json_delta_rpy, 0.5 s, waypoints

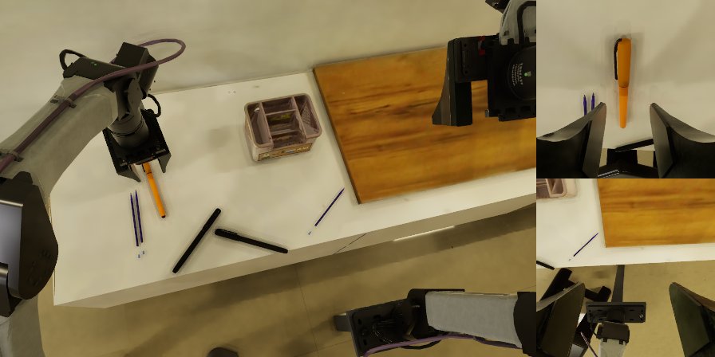R 271 -352 312, 47 0 -88, -1 -100 -1, 87. L 366 123 38, 2 -1 -100, 22 -97 1, 44. Camera 65 18 737, 33 -16 -93, -19 -98 10

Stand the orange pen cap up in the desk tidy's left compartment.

{"left": {"position": {"x": -1.6, "y": 4.8, "z": -29.1}, "rotation": {"roll": 1.1, "pitch": 2.0, "yaw": -1.0}, "grip": 0.50}}
